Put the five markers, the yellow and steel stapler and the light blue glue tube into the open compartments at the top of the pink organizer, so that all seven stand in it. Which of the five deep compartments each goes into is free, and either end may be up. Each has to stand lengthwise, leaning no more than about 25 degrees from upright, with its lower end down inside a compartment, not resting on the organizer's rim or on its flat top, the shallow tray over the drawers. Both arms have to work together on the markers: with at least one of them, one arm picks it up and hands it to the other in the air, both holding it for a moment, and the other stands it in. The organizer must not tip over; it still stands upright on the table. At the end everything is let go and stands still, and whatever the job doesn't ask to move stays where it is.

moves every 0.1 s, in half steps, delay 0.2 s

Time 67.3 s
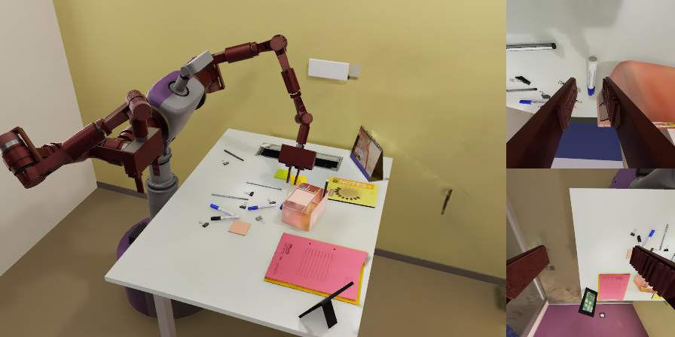C534 R412716547500600501534499594092e340675507 L542802664477584451592502461028e526665746

hold
hold
hold
hold
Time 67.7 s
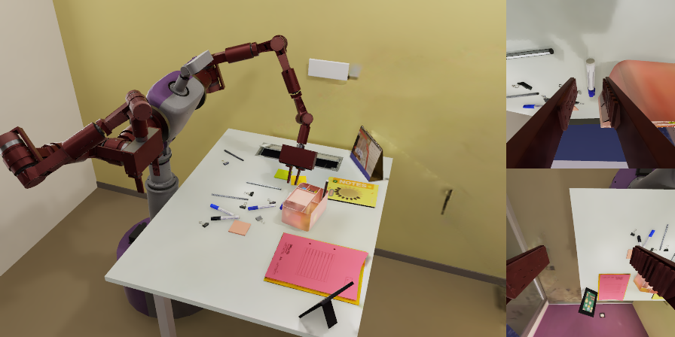C534 R412716547500600501534499594092e340675507 L543802664478584451591500458028e527666746

L497510491
L494518485
L492518485
L494520487
L496524489
L494528489
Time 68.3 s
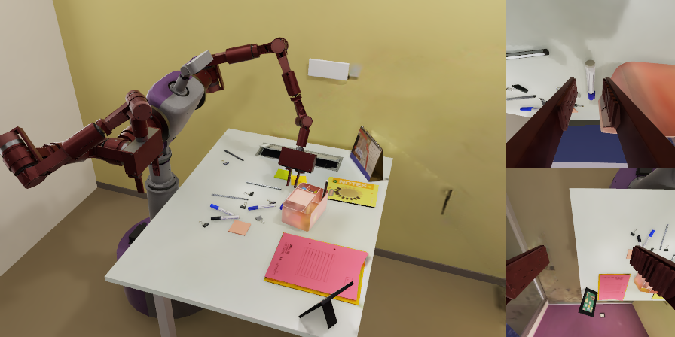C534 R412716547500600501534499594092e340675507 L542806662478584451591500458028e528669744

L495528491
L497528495
L498528498
L500520500
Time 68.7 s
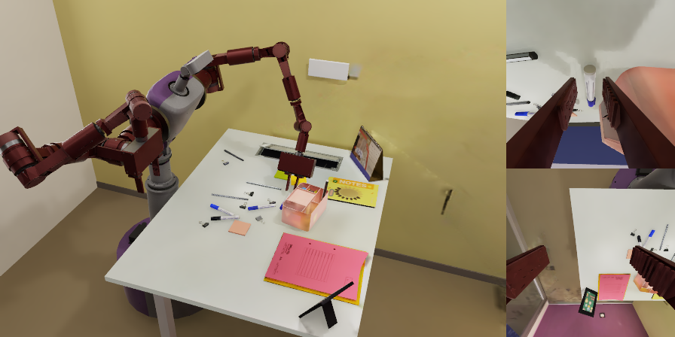C534 R412716547500600501534499594092e340675507 L541811660478584451591500458028e529672742

L500512500
L500506500500500500472
L500502500500500500472
L500500500500500498487
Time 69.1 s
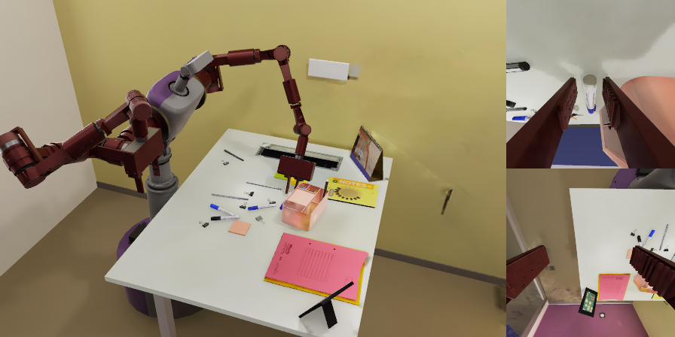C534 R412716547500600501534499594092e340675507 L541815660478584451591500458021e530675742

L500500500500500498487
L500500500500500500487
L500490500
L500478500
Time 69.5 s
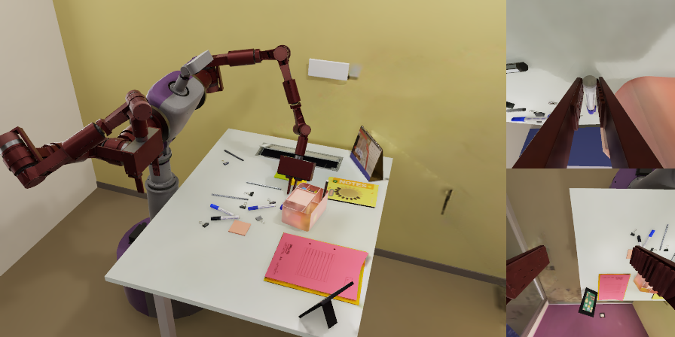C534 R412716547500600501534499594092e340675507 L541815660478585451591499458014e530675742

L500472500
L500470498
L500470500
L500470500
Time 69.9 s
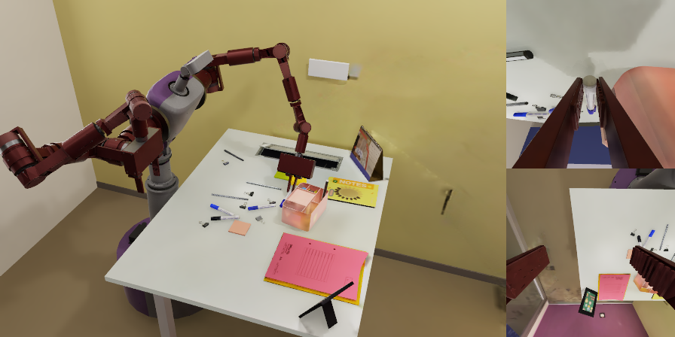C534 R412716547500600501534499594092e340675507 L541811659478584451591500458014e529672742

L500470500
L500472500
L502472500
L500472500
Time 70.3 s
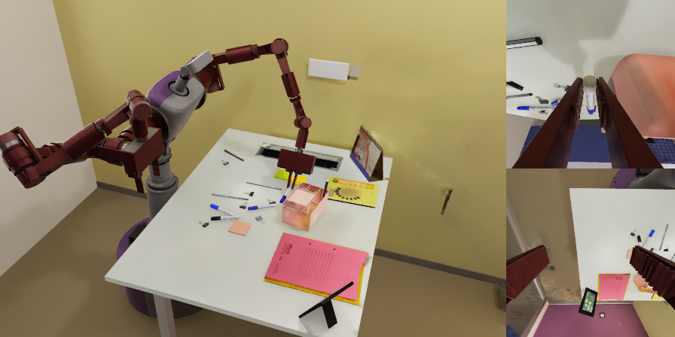C534 R412716547500600501534499594092e340675507 L541805659478584451591500458014e527667743

L500470500
L500470500
L502472498
L502472500
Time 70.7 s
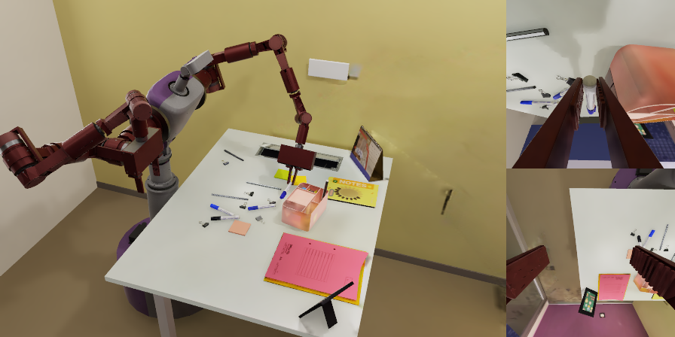C534 R412716547500600501534499594092e340675507 L541799659478584451591500458014e525663743

L500470500
L500470500
L500472500
L500472500
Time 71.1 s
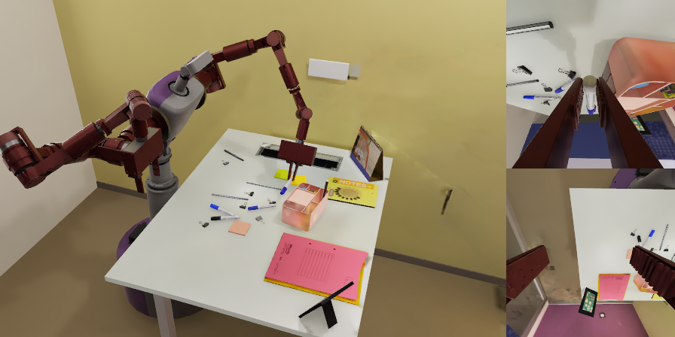C534 R412716547500600501534499594092e340675507 L541793659478584451591500458014e522658744

L500470500
L500470500
L500470500
L500472500
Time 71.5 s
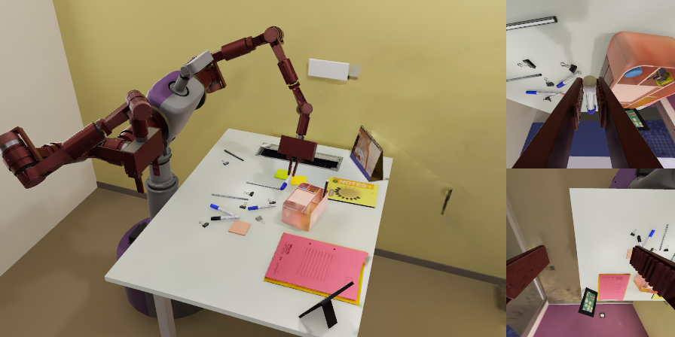C534 R412716547500600501534499594092e340675507 L541787659478584451591500458014e519654744

L502484500
L500496500
hold
hold
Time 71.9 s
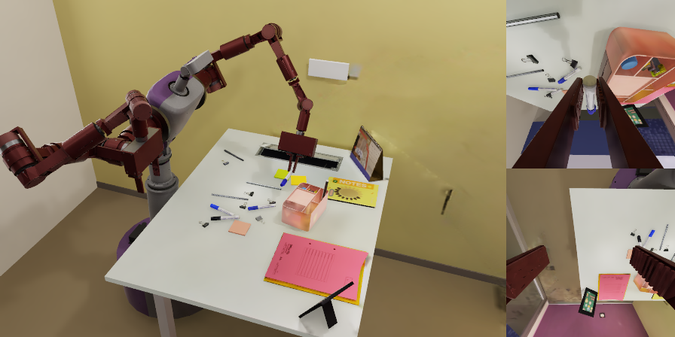C534 R412716547500600501534499594092e340675507 L541782659478584451591500458014e517651744

L503494494500504498490e497498493
L504476487501520494490e493496481
L508456477502540490490e485494467
L510442477504554487490e481494454
L509434483507560483490e476492449
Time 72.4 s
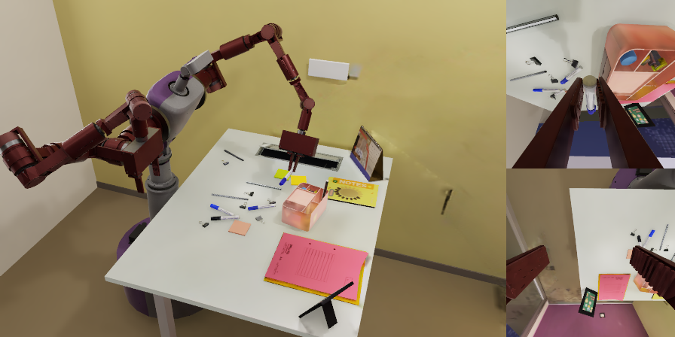C534 R412716547500600501534499594092e340675507 L541779658475585454586498449014e516651742

L512430490511560484490e474492449
L511434498514552486490e476496451
L508446503514540488490e478496462
L506464503509524493490e486498477
